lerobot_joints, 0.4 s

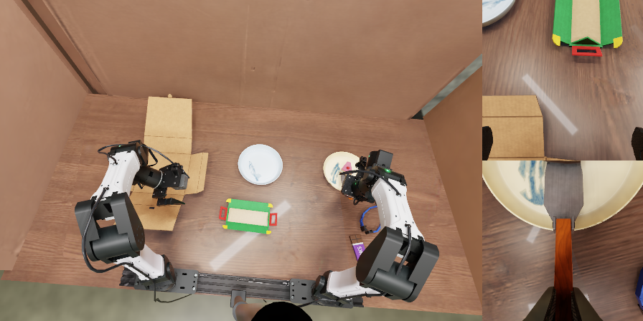R joints -18 96 68 -51 -2 -1, 331 -353 111, 21 -7 -97, -30 -95 0, 11. L joints 18 101 70 -76 39 114, 276 228 141, 0 -68 -73, -100 1 0, 90. Camera 17 28 932, 44 2 -90, 8 -100 2
{"right_j1.pos": -17.6, "right_j2.pos": 96.4, "right_j3.pos": 68.0, "right_j4.pos": -50.9, "right_j5.pos": -2.1, "right_j6.pos": -0.5, "right_grip.pos": 12, "left_j1.pos": 17.9, "left_j2.pos": 101.3, "left_j3.pos": 70.4, "left_j4.pos": -75.9, "left_j5.pos": 39.1, "left_j6.pos": 114.4, "left_grip.pos": 97}

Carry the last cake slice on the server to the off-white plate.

{"right_j1.pos": -17.6, "right_j2.pos": 90.8, "right_j3.pos": 63.9, "right_j4.pos": -54.0, "right_j5.pos": -2.1, "right_j6.pos": -0.9, "right_grip.pos": 0, "left_j1.pos": 17.9, "left_j2.pos": 101.3, "left_j3.pos": 70.4, "left_j4.pos": -75.9, "left_j5.pos": 39.1, "left_j6.pos": 114.4, "left_grip.pos": 98}
